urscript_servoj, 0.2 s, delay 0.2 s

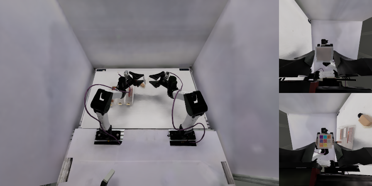R joints 16 102 51 48 -33 88, 419 -57 226, 66 75 -3, -1 -3 -100, 71. L joints -20 109 55 54 28 -92, 433 20 224, 66 -75 2, 1 3 100, 71. Camera -196 25 966, 54 2 -84, 0 -100 -2
servoj([0.2715, 1.7766, 0.8871, 0.8350, -0.5752, 1.5396]) # right
rq_move(36) # right
servoj([-0.3572, 1.9074, 0.9675, 0.9417, 0.4924, -1.6122]) # left
rq_move(36) # left

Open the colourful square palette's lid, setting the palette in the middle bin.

servoj([0.3372, 1.6369, 0.7386, 0.8727, -0.2460, 1.5408]) # right
rq_move(163) # right
servoj([-0.4145, 1.8034, 0.8373, 0.9837, 0.1983, -1.6069]) # left
rq_move(164) # left
